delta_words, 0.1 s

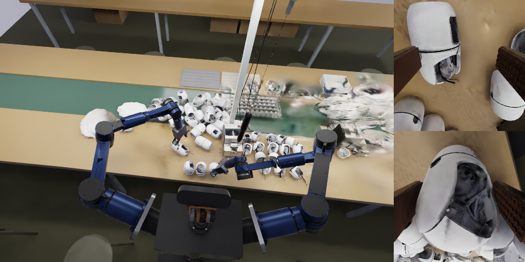R 143 1209 517, -28 93 24, -64 1 -77, 68. L -69 1189 707, 6 100 8, 62 -10 78, 73. Camera 1285, 2 83 55, 100 -3 0

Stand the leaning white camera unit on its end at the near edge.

R right 0 close 10 L left 4 ccw 1 open 2
